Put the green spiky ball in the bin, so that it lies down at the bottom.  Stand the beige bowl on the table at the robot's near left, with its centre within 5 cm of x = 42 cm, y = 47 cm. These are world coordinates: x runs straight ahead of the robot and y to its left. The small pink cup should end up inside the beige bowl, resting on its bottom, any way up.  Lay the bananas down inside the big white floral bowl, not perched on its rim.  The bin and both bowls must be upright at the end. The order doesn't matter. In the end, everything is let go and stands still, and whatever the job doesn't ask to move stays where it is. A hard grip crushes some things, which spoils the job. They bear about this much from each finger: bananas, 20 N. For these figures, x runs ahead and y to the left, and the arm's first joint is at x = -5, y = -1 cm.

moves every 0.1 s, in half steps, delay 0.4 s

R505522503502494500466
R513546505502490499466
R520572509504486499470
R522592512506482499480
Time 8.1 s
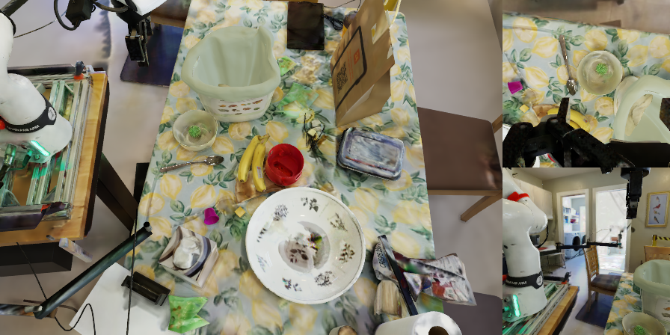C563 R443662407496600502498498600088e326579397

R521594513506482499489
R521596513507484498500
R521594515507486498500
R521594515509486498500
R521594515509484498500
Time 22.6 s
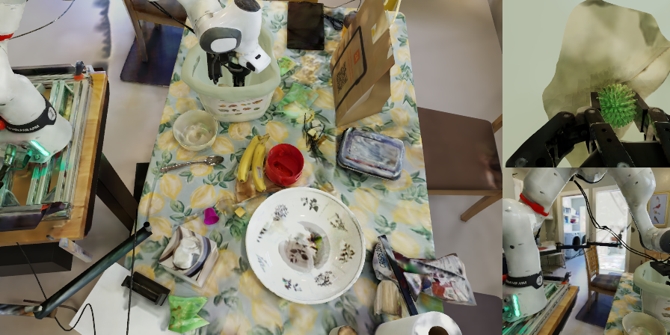C563 R492751446489599493487505599035e413608421

R517514506500500498510
R513516505
R509514504
R505510503
R503504503
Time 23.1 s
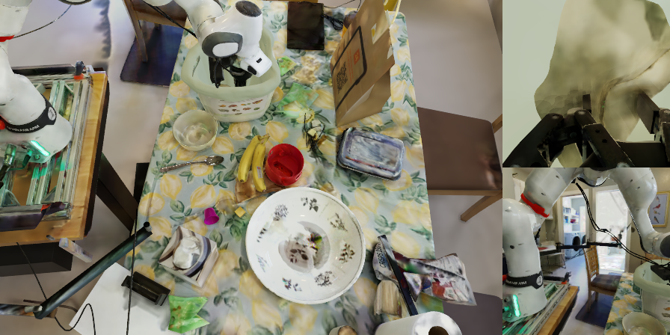C563 R493754446489599493487506599051e415611422

hold
R500496500
R498496500
R496496499
R496470499
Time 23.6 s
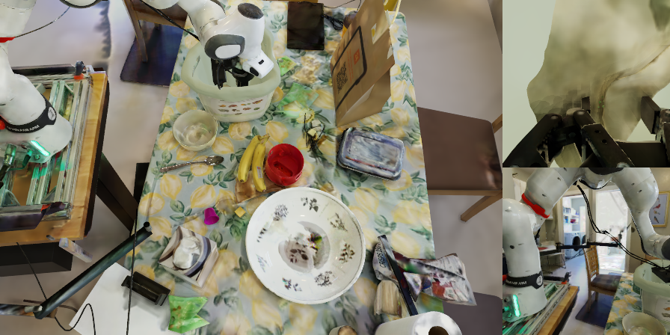C563 R495757447490599493487506599052e416614423

R494444499
R494398499
R487360495
R479334493500496502500
R472324489500492502500
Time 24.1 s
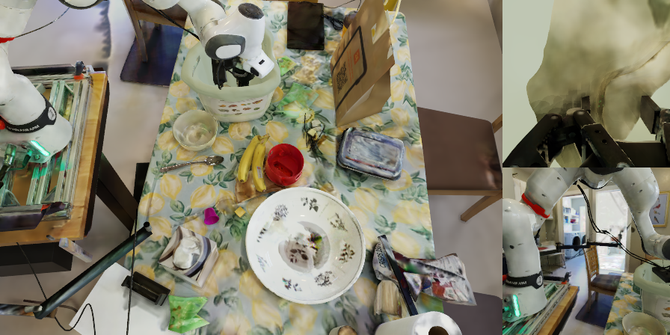C563 R496756447490599493487505599052e415613422

R464326487500476498500
R462332487501460494500
R468344472500450492500
R474352457500444492500
R487384435500442492536
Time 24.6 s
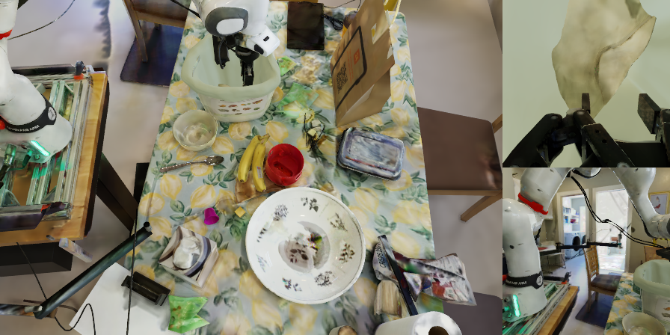C563 R499732448493600494486505599052e408602419

R499412421500442492536
R507444413500444492533
R513466413500448492524
R511482429502456492515
R509500430502456492506
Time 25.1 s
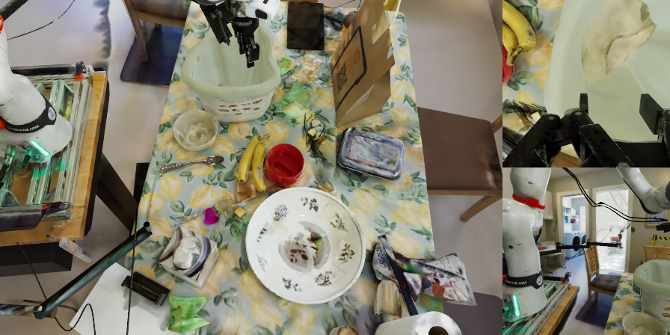C563 R501705443504600493459508591060e395589413

R505512429502452490500
R497514446504460493500
R489526444504460491500
R485534445506458491500
R481534452506462491500
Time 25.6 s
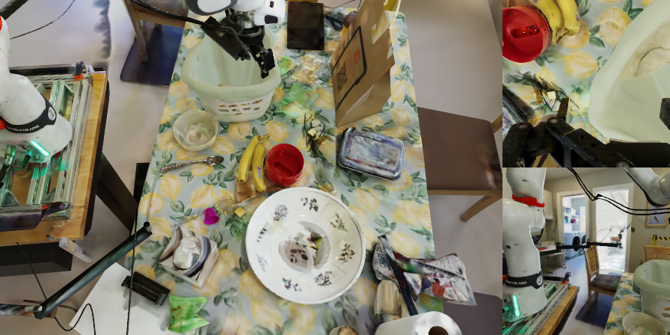C563 R507699427511599494436512576088e392586407

R476544447506462491500
R476550447504462491500
R474558446504462491500
R474566444504464491500
R474574446504464491500
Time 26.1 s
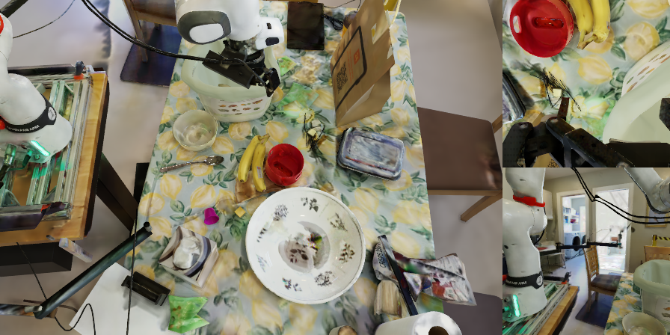C563 R509706414518598498421516559088e393587403

R476578445504466491500
R481560460504474493500
R481560460502476492500
R478562462502474492500
R477566459502474492500
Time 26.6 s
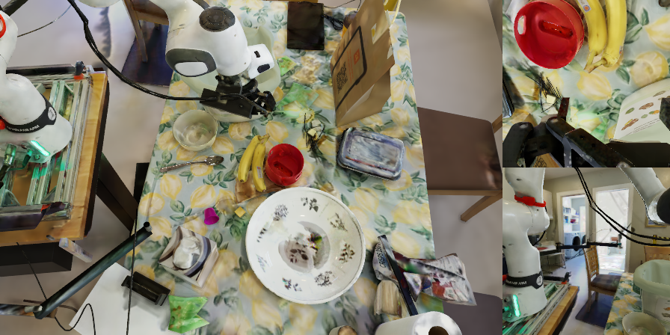C563 R505717403523597504411520541088e394588398

R478558462501478494500
R482554465501480494500
R484546471501482494500
R485540478501484494500
R484536480501486496500
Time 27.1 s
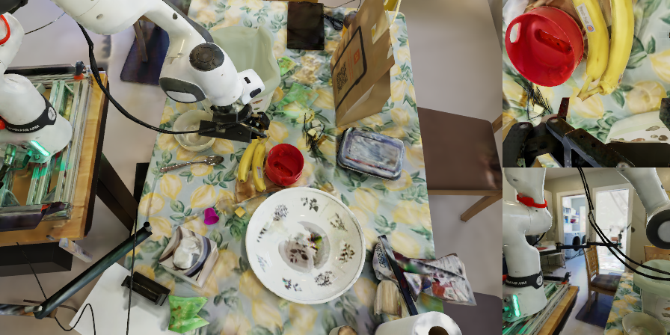C563 R502728395526596509406523527088e399591391

R485530484501488496500
R487526486501490496500
R488522489501492496500
R488522489501492496500
R486520488500492498500
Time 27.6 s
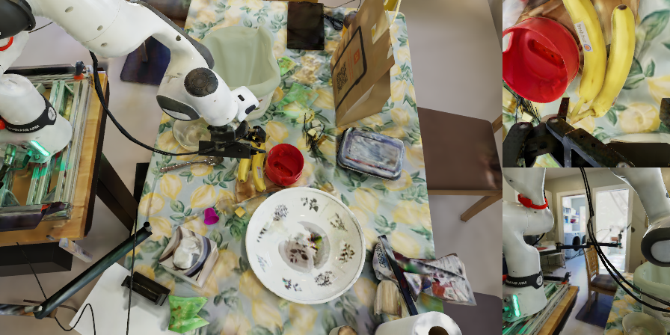C563 R500736390527596512405525519088e402595384

R486522488499492498500
R488516491499494498500
R489512495
R490508498
R490506498
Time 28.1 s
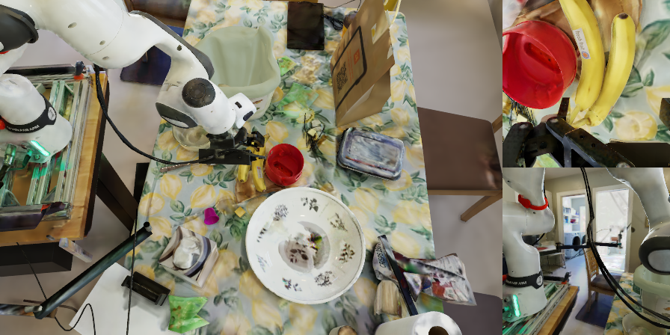C563 R500740388528595514405526515088e404597381

R488504497
R489504495
R491504496
R492502498
hold
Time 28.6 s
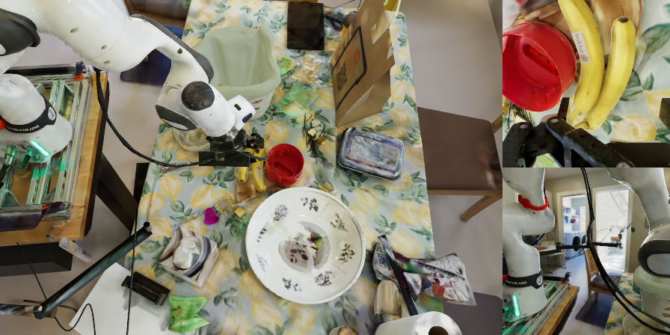C563 R499741387528595514405527514088e404598380

hold
hold
hold
hold
R508522502
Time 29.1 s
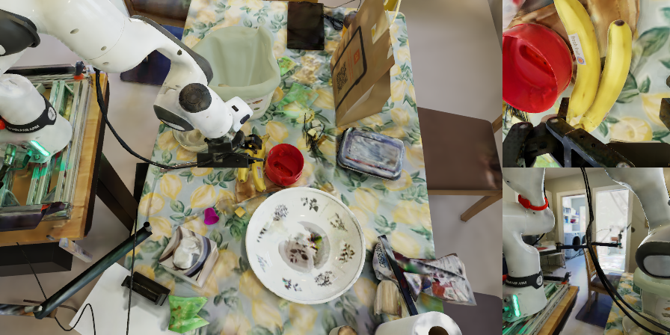C563 R498742387529595514405527512088e404598380

R515544506500502500500
R522572510
R532590514
R536590511
R539584508
R536570503
R535558500
R530544497
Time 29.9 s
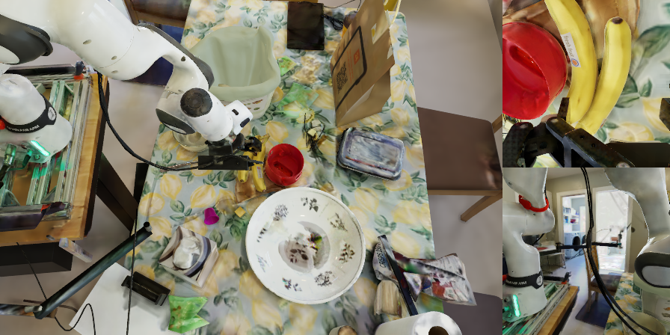C563 R498749389529595514405527513088e408602379

R528536496
R523532497
R521532497
R519532498
R519534498
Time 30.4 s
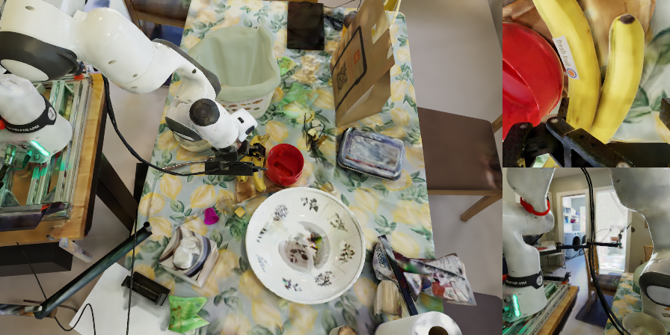C563 R502759390529595515405527514088e415611378

R519534496
R517528496
R515524496
R513520497
R511518497
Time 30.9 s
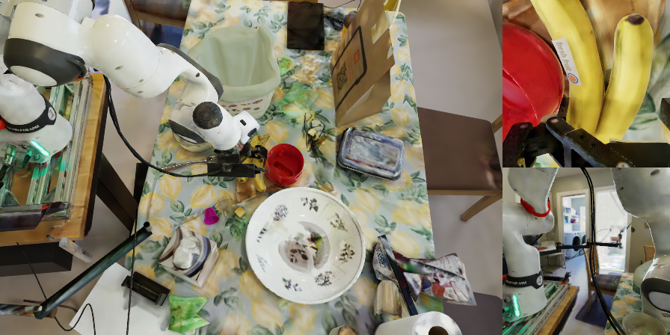C563 R503762391529595515405527514088e417614378

R511516497
R509514496
R509514498
R506508499500502502482
R504504499500502500482
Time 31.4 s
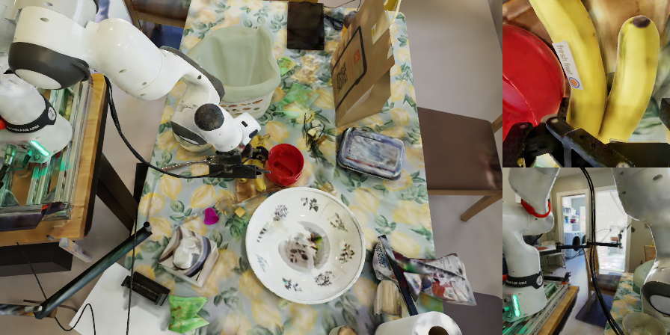C563 R504763390529594515405527514088e418616378

R500500500500502500485
R493504502501502502495
R491506502
R491504502
R491504502
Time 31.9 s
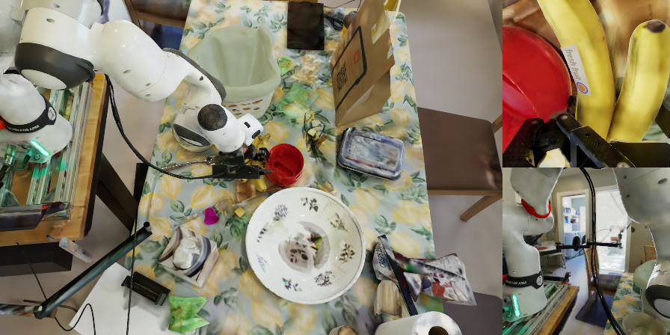C563 R506765390530595513405528513073e419617379

R491504502
R491504502
R491504502
R493504502
R493504502
R493504502
R493504502
R493504502
R493504502
R493504502
R493504502
R493504502
R486480499
R477454494
R471412485
R463372475
R498354448500496500500
R534348426499492498500
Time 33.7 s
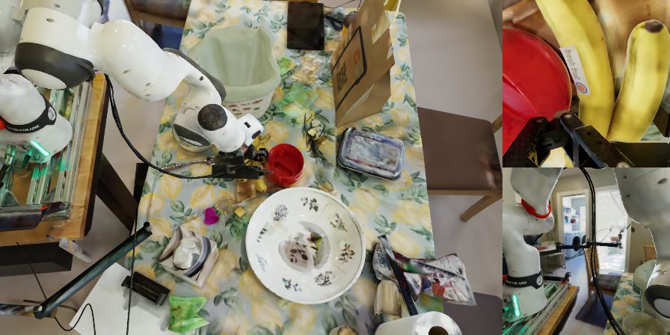C563 R506765390530595513405528514070e419616378

R539378440497492495500
R555408443498492493500
R566434450499490494500
R580444450499488494500
R572452456499490494500
